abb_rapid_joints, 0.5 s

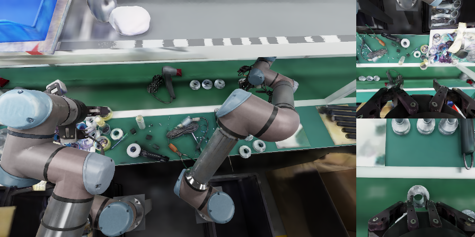R joints 52 -51 75 -114 -90 -37, 657 -546 74, 0 0 -100, 0 100 0, 33. L joints 72 -125 112 -101 -81 -15, 375 271 407, 44 3 -90, 0 100 3, 87. Camera 73 -3 968, 41 -8 -91, -9 -99 5
T_ROB_R: MoveAbsJ [52.5,-50.7,75.0,-114.0,-90.4,-36.9], vmax, fine, tool0;
T_ROB_R: g_MoveTo 33.0;
T_ROB_L: MoveAbsJ [71.6,-125.2,112.5,-101.4,-80.6,-15.3], vmax, fine, tool0;
T_ROB_L: g_MoveTo 86.9;

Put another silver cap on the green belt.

T_ROB_R: MoveAbsJ [59.4,-36.5,53.9,-107.0,-90.3,-30.0], vmax, fine, tool0;
T_ROB_R: g_MoveTo 0.1;
T_ROB_L: g_MoveTo 87.6;
